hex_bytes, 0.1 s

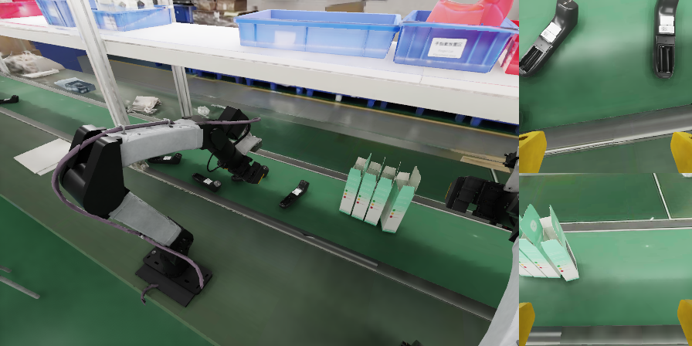R 432 330 339, 39 55 74, 88 2 -48, 94. L -43 475 629, 34 83 44, 78 1 -62, 81. Camera 636, 0 61 80, 100 0 0

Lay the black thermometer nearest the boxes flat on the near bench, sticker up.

80080080080080080000080686D8B67ED769817249
